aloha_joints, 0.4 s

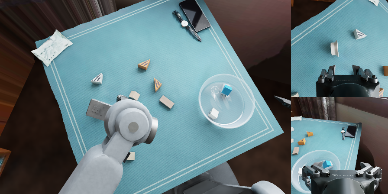R joints -121 74 70 136 21 -33 -38, 299 -325 184, 78 24 -58, 27 -96 -4, 102. L joints 22 -39 34 -111 -134 -15 -83, 476 204 105, 35 9 -93, 71 -68 20, 49. Camera 328 161 764, 21 -10 -97, -41 -91 1
[0.381, -0.678, 0.595, -1.932, -2.340, -0.267, -1.442, 0.48, -2.107, 1.287, 1.227, 2.373, 0.359, -0.583, -0.659, 1.00]

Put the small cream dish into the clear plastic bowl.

[0.425, -0.610, 0.558, -1.843, -2.391, -0.230, -1.340, 0.48, -2.107, 1.287, 1.227, 2.373, 0.359, -0.583, -0.659, 1.00]
